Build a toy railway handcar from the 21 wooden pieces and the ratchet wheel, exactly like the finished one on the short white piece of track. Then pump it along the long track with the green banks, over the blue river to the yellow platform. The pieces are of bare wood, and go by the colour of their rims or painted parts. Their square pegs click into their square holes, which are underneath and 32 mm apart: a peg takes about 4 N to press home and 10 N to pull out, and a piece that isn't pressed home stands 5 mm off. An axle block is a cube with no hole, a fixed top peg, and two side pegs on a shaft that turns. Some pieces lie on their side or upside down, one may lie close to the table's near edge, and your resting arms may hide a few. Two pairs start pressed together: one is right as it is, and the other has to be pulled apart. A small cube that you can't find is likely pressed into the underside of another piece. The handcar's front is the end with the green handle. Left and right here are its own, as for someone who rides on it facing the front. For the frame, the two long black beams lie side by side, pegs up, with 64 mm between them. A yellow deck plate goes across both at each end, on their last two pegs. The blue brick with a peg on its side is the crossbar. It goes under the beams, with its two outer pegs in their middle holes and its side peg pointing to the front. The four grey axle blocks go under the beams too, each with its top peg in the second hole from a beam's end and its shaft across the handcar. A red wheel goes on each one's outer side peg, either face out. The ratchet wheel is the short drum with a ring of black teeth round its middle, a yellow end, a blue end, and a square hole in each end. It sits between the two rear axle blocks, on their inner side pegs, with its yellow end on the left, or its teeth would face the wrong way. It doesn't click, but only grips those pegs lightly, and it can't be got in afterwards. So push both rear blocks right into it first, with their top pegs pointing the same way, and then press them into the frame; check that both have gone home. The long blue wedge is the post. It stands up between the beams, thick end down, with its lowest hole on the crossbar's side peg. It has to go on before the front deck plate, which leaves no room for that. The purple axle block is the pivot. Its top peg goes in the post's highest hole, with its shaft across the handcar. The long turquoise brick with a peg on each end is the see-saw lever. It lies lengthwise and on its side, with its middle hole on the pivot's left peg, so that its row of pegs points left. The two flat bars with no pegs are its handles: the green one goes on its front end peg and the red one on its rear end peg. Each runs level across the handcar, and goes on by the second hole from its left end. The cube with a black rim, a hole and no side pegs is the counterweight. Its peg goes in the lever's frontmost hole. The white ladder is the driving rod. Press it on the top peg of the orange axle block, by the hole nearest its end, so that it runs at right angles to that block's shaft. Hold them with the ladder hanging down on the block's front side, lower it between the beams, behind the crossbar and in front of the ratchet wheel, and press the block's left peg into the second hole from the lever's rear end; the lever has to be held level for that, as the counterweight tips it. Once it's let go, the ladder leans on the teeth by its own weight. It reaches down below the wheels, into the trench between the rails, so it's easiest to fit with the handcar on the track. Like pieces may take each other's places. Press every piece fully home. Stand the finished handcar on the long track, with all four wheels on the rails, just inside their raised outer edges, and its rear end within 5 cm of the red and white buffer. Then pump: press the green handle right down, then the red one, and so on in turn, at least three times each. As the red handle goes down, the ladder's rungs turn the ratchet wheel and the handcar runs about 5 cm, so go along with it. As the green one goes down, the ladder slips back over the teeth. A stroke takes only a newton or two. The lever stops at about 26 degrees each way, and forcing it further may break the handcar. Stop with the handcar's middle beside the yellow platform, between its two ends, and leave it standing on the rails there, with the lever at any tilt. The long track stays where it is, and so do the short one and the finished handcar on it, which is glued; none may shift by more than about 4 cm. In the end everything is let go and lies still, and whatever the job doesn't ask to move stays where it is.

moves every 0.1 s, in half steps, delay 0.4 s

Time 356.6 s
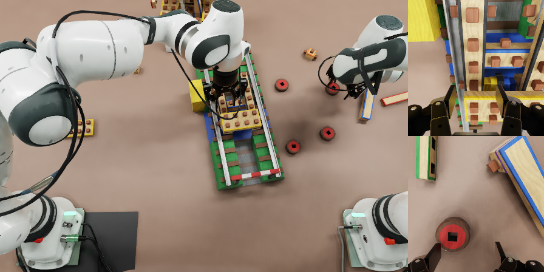C569 R626753392501600496562496422076e629601315 L519729367504596474599500516055e423621321

R502492522e738526525 L496498498
R504498510e738526523 L496498498
Re736526523 L496498498
Re736526523 L498498498
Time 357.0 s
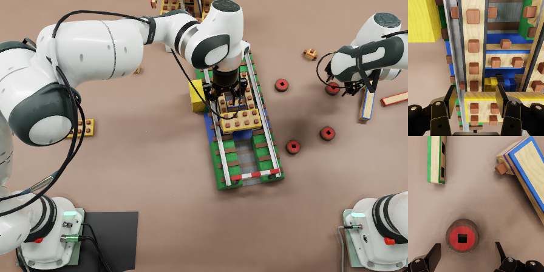C569 R625752396501600498561498421076e628602316 L518729367504596474599500516055e423621321

R498502498e736526523 L498498498
R496502498e734526523 L498498498
R496502498e734526523 L496498498
R496502498e734526523 L496498498
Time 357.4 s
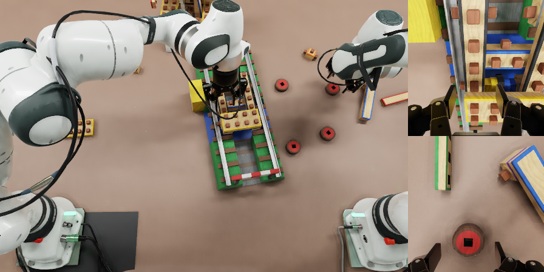C569 R626751399501600500559500420076e629602316 L518729367504596474599500516055e423621321

R496502498e734526523 L496498498
R496502498e734526523 L496500498
R496502498e736526523
R496500498e736526521
R496500498e736526521
R496500498e736526521
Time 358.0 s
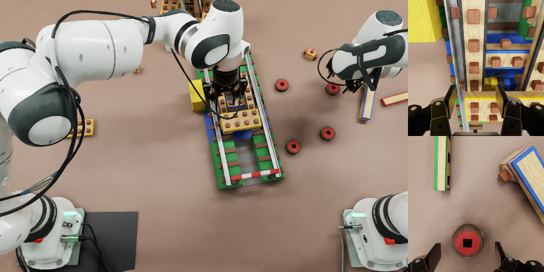C569 R626751398501600500560499420076e629602316 L518729367504597474599500516055e423621321

R496500498e736526521
R496500498e736526521
R494512498 L504514496
R494522498 L504524494
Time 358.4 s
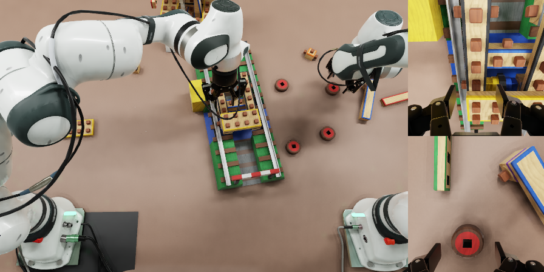C569 R626751398501600500560499420076e628602316 L518729366503597474599501516055e423621320

R494528498 L506532492500500496500
R492524496e468514512 L508530494
R492522498e464514510 L510528496
R498518502 L510526496
R514516508 L512524496
R528510512 L514522496
R534508514e470512506 L516524496
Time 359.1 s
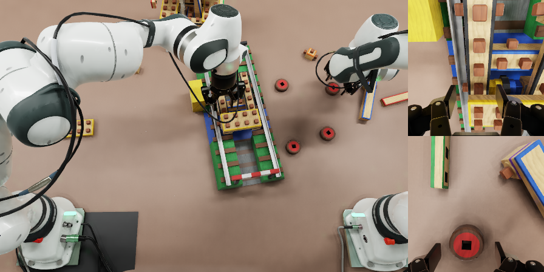C569 R624755398502600500560499420076e627603318 L517732365503597474599501516055e423621320

R534508514e466512504 L516524496
R530506516 L516524498
R524506514 L516522500
R524502514 L518520500
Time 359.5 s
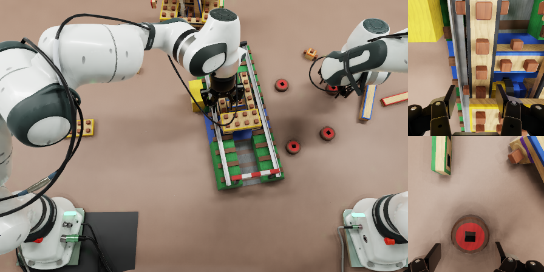C569 R621758396501600499561499421076e623605319 L516734365503597474599501516055e423621320

R528498516e480508502 L518518502
R530494516e482506500 L518516502
R530494516 L518516502
R524496512 L518516504
